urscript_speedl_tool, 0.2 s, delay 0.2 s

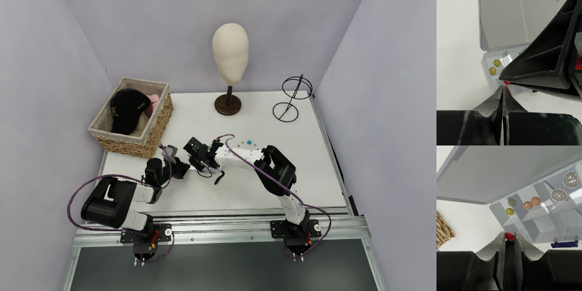R -115 904 466, -23 85 47, 61 51 -61, 12. L -142 905 451, 59 32 74, 80 -37 -47, 0. Camera 945, 0 85 53, 100 0 0

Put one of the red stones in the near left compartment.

speedl(in_tool([-0.001, 0.008, 0.009, 0.02, -0.04, 0.01]), a=5) # right
rq_move(183) # right
speedl(in_tool([0.000, 0.000, 0.000, 0.00, 0.01, 0.01]), a=5) # left
rq_move(255) # left
